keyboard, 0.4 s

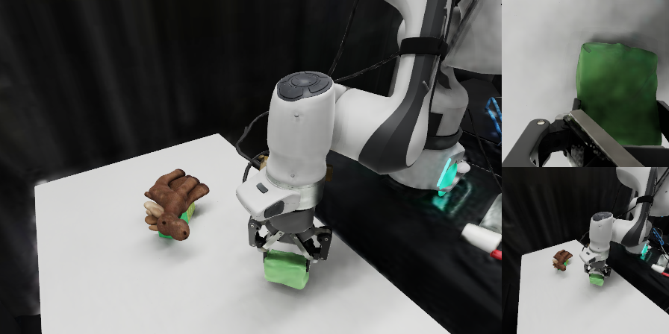R 64 469 372, 0 100 0, 97 -1 -25, 71. Camera 537, 0 56 83, 100 1 0

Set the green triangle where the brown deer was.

> d11 f10 s12 x40
